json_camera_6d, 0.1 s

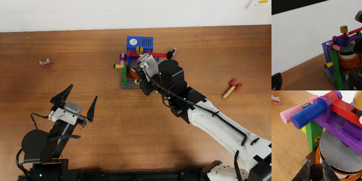R 13 -69 660, -60 -41 68, 73 -64 25, 15. L -165 11 545, 38 -85 36, 90 44 9, 82. Camera 787, 1 -37 -93
{"right": {"position": [0.013, -0.069, 0.660], "rotation": [-0.329, -0.652, -0.683, 0.729, -0.636, 0.255], "gripper": 0.015}, "left": {"position": [-0.165, 0.011, 0.545], "rotation": [0.233, -0.284, -0.930, 0.895, 0.437, 0.091], "gripper": 0.082}}

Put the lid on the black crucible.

{"right": {"position": [0.014, -0.064, 0.668], "rotation": [-0.338, -0.658, -0.673, 0.728, -0.636, 0.256], "gripper": 0.000}, "left": {"position": [-0.165, 0.010, 0.545], "rotation": [0.232, -0.283, -0.931, 0.896, 0.435, 0.091], "gripper": 0.083}}
